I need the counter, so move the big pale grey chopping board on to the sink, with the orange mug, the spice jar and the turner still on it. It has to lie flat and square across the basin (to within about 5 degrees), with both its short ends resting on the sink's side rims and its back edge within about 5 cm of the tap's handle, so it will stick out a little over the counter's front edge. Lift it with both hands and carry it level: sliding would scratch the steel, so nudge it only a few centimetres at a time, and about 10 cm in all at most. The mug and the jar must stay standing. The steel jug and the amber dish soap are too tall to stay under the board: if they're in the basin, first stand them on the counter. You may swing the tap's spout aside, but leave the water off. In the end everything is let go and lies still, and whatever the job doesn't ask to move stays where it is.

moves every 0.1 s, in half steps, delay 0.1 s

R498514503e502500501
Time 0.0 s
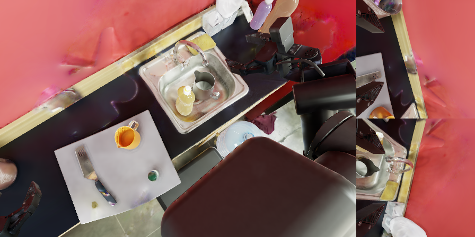C578 R544658344441559554565496576103e602648237 L380661238485557581598498520103e467654174

R495550511497498493500e505498503
R495604516491498488500e508498507
R489644514487496483500e510496511
R487672502486494480500e513496510
R489678487487492478500e514494508
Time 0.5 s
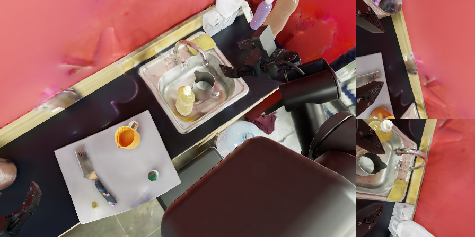C578 R542679349446567551564493577103e603648238 L380661238485557581598498520103e467654174

R497672470487490478500e514494508
R502640466491492480500e510496506
R502590473494494487500e508496502
R500538484496496495500e503498502
R502510497
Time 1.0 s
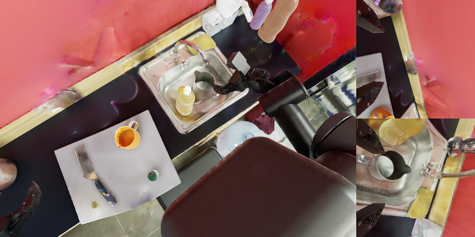C578 R542711344453577544558490581103e605647240 L380661238485557581598498520103e467654174

hold
hold
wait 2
R500504500500500500478
R497504501500500500478
R494510506500500500460
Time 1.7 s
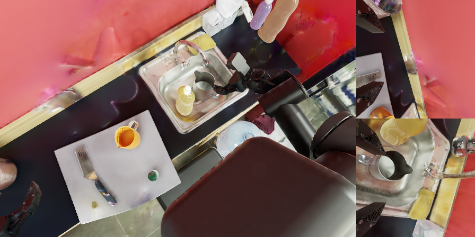C578 R542712344454577543558490581095e605647240 L380661238485557581598498520103e467654174

R492512509500500500470e509496520
R490514513502500501469e510496525
R491516515501500498481
R484524514500500500489
R481524519
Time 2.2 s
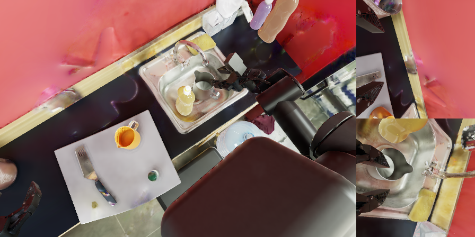C578 R540716346454577543558489581049e606647244 L380661238485557581598498520103e467654174

R481528519
R480526518e495504532
R481522516e498500529
R487518513
R487514511
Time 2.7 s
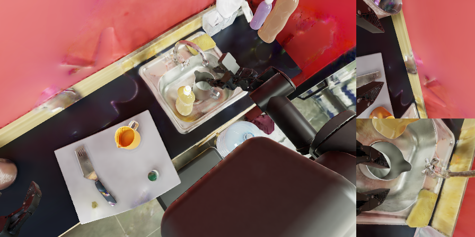C578 R536722350454577544558489581047e604648249 L380661238485557581598498520103e467654174

R490510508
R490508508
R491508506
R492506505e504498512
R492506505e506496513
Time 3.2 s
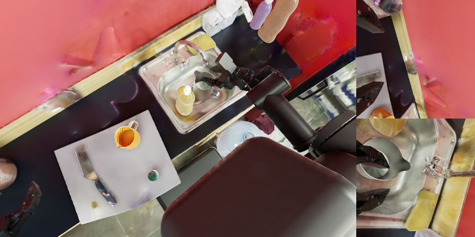C578 R534725352454577543558489581047e602649252 L380661238485557581598498520103e467654174

R494506506
R492504505
R496502502
hold
hold
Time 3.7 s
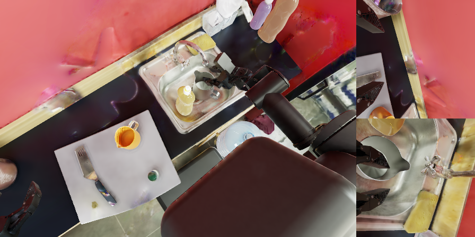C578 R534726352454577544558489581047e603649254 L380661238485557581598498520103e467654174

hold
R497500501500500500460
R497500501500500500460
R499498502500500500463
R500500500500500500483
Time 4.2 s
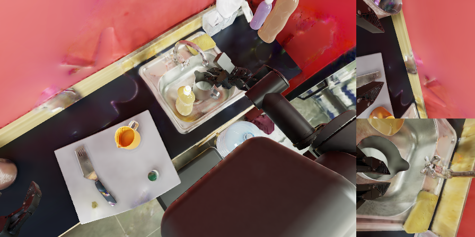C578 R533726353454577544558489581014e603649254 L380661238485557581598498520103e467654174

R500500500500500500491
R500500500500500500491
R500500500500500500491
R503494502
R507488504
R517470510
R524456515
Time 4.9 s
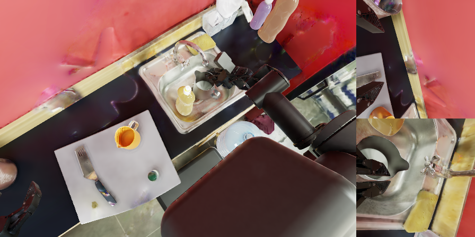C578 R534725353454578543558490581010e603648254 L380661238485557581598498520103e467654174

R530440520
R530434520
R527420521502502501491
R522414518
R517404515503504502491
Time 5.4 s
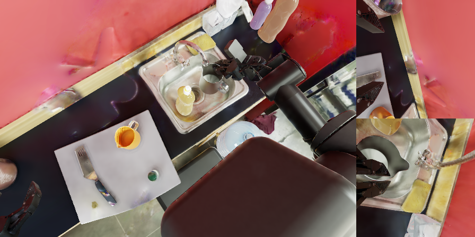C578 R541710356454578543559491580010e609645255 L380661238485557581598498520103e467654174

R515398514
R510404511503502502491
R509414512504504500491
R504438509
R498454511
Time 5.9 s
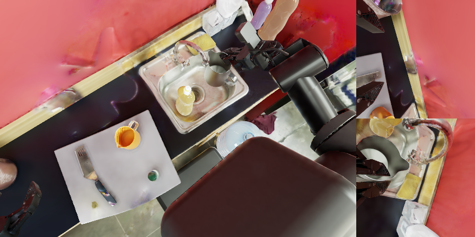C578 R545690357456578545562490578010e612643258 L380661238485557581598498520103e467654174

R500476507
R499486506
R498492503
R498492503
R498492503
R498492503
R498494503
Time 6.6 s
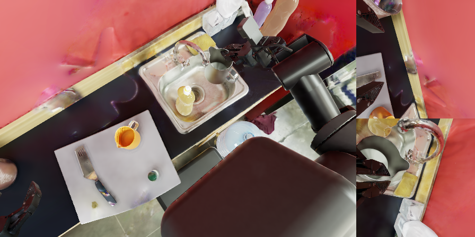C578 R545687358455577545562490578010e612643259 L380661238485557581598498520103e467654174

R499496502
hold
hold
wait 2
R510500503500502500491
R517500506499504502491
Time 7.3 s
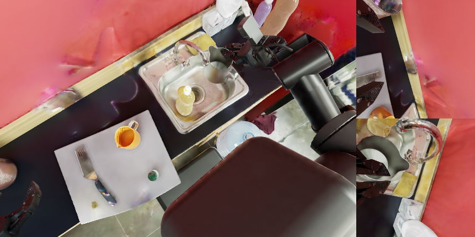C578 R545686359455577546562490578010e612643259 L380661238485557581598498520103e467654174

R542502512499508502491
R559508515499512502491
R573510519499516502491
R574510517497518501491
R560508513497514501491
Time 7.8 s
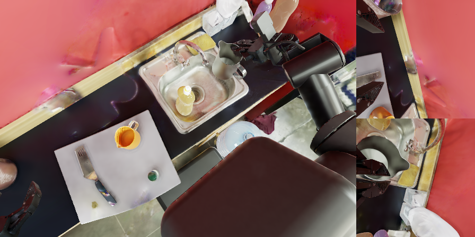C578 R556685363458576550568491572010e614642256 L380661238485557581598498520103e467654174

R559508515499512502491
R567508517499514502491
R562508514497514501491
R559506515499514502491
R565508516498514503491
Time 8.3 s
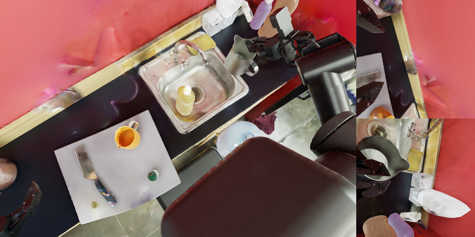C578 R571686367462575554576492564010e615642254 L380661238485557581598498520103e467654174

R560510513497512501491
R559508515499514502491
R567506517499514502491
R560506513499512502491
R551508512499512502491
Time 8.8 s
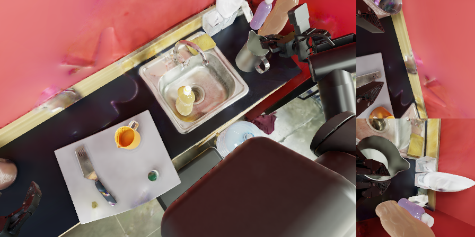C578 R586687371467575557583494556010e615642253 L380661238485557581598498520103e467654174

R547512512499510502491
R542512512499508502491
R530514509499506502491
R522518506
R518518504
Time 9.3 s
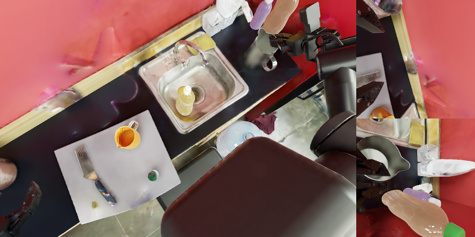C578 R595689374470575559586495550010e615642253 L380661238485557581598498520103e467654174

R513512501498504499491
R511512502
R505512503
R504516500
R505516499
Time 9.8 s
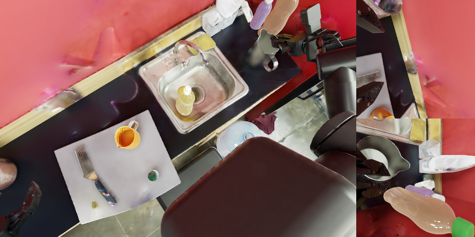C578 R598692375471575559587495549010e615642254 L380661238485557581598498520103e467654174

R503512499
R503512499
R503514499
R503512499
R501508498
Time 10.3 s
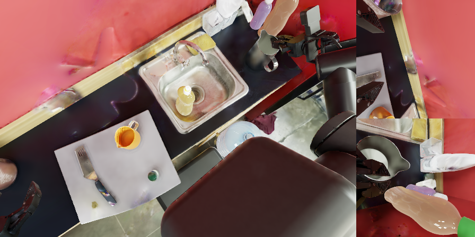C578 R599694375471575559587495549010e615642254 L380661238485557581598498520103e467654174

R499504497
R499504497
R499504497
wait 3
R500502500500500500530
R500502500500500500530
R501502498500500500525
R501502498499500502510
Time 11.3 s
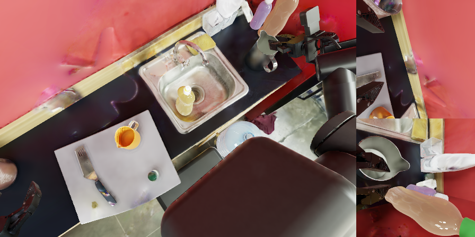C578 R599694375471575560587495549033e615642254 L380661238485557581598498520103e467654174

hold
hold
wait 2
R503490495
R505482489
R513460475
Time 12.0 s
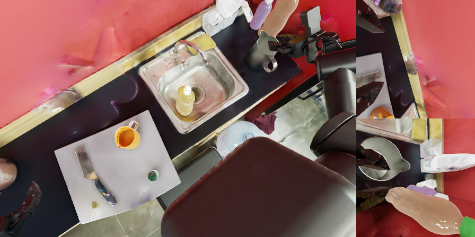C578 R599693374471575559587496549039e615642253 L380661238485557581598498520103e467654174

R518444462
R523436458501500498523
R523436458501500498523
R520454468501500498540
R513470478501500498540
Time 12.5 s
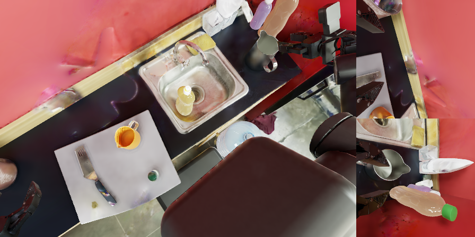C578 R603679366471575559587495549061e619639247 L380661238485557581598498520103e467654174

R506488487500500500537
R502496497500500500522
R499500497498500499510
hold
hold
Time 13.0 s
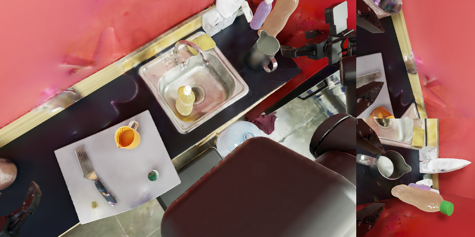C578 R604677364471575559587495549103e620638245 L380661238485557581598498520103e467654174

hold
hold
R493502500e500500500
R478508505504494498500e502500501
R453514511506490494500e502498501
R431524510507486492500e505496503
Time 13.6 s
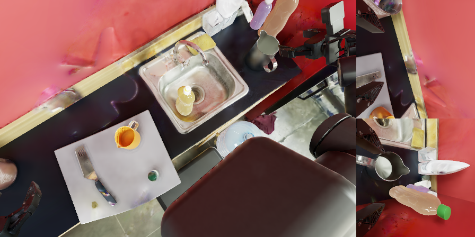C578 R601677365471574560586493550104e621638245 L380661238485557581598498520103e467654174

R403528509510480492500e505496503
R385534500511478493500e505494503
R364536490514476497500e508494502
R350538474513478501500e509492501
R340540455511480505500e509492501
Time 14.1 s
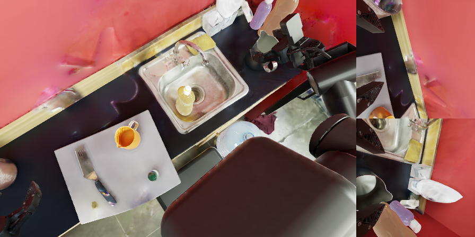C578 R574684367465568564576481562104e622636246 L380661238485557581598498520103e467654174

R338538435511480509500e510492499
R344534414509484512500e509490496
R356534394504490516500e510490495
R371530382499494518500e510490495
R394530375493500519500e510488495
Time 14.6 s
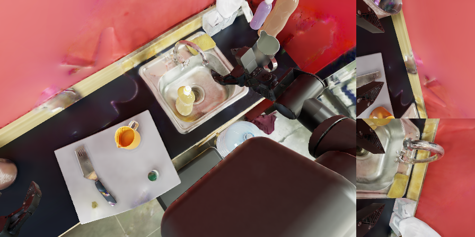C578 R536691349451557566572483568104e624634245 L380661238485557581598498520103e467654174

R415524371490504520500e512488496
R438524371486508515500e511488493
R458524376483510513500e511488493
R472520387482510510500e510488495
R488522401481510507500e509490496
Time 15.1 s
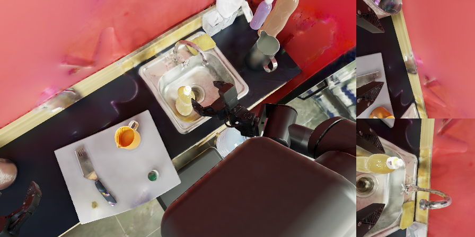C578 R520696320449556565578500562104e627632244 L380661238485557581598498520103e467654174

R493516419485510505500e508492495
R500514439489508503500e505494496
R500508462492504502500e504496498
R500504484e502498501
hold
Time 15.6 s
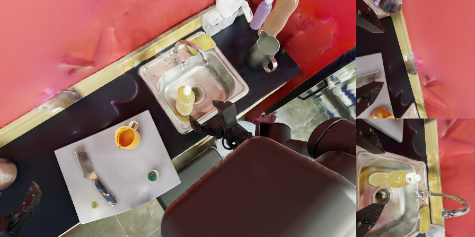C578 R519699305451561563583509556104e628630243 L380661238485557581598498520103e467654174

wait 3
R498504503
R495508509
R487518518
R480524525
R475530534501500498500
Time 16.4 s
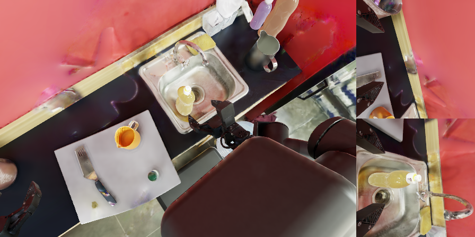C578 R518701306451561563583509556104e626632244 L380661238485557581598498520103e467654174

R471532541
R470534542503500499500
R470534542
R472532539
R475526534
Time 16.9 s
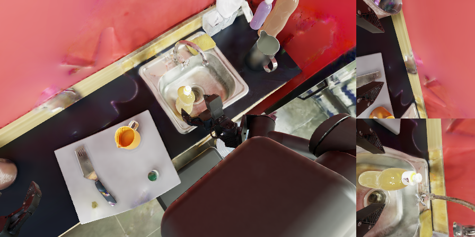C578 R511710315452561563583508556104e618640247 L380661238485557581598498520103e467654174

R481522528
R488512516
R490510513
R491512511
R490512513
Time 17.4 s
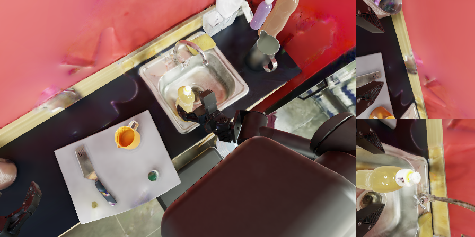C578 R508714320452560563583508556104e613643249 L380661238485557581598498520103e467654174

R491510511
R491508511
R495506509
R495506509
R493508508
